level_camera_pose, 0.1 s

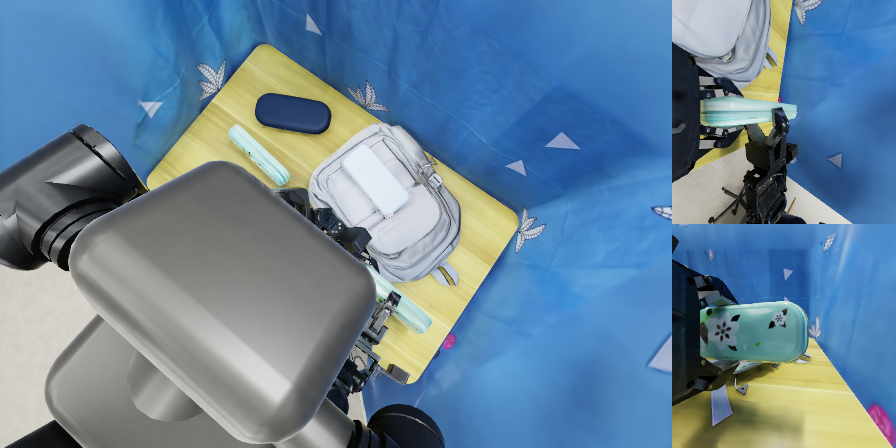R 143 781 -86, 57 25 78, -11 97 -23, 79. L 84 773 -40, 60 41 -69, -65 -24 -72, 42. Camera 893, 0 99 13, 100 0 0
R536695228557525578489597477079 L521693240560541431435476428042

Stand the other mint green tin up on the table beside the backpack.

R536695228557525578489597477072 L521693240560541431434476428036
